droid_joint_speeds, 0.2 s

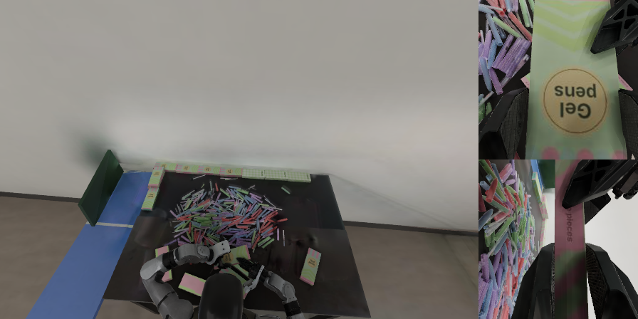R joints -6 -41 7 -19 -39 -44 13, 235 -32 166, 43 90 -4, 6 2 100, 21. L joints -75 65 -43 -29 -96 65 -2, 243 12 173, 22 -66 -72, -93 -36 5, 63. Camera -57 -27 1113, 69 3 -73, 8 -100 3

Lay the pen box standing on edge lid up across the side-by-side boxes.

[-0.02, -0.01, 0.01, 0.01, 0.01, 0.02, 0.00, 0.37, 0.06, -0.04, 0.06, -0.04, -0.04, 0.03, 0.11, 0.42]
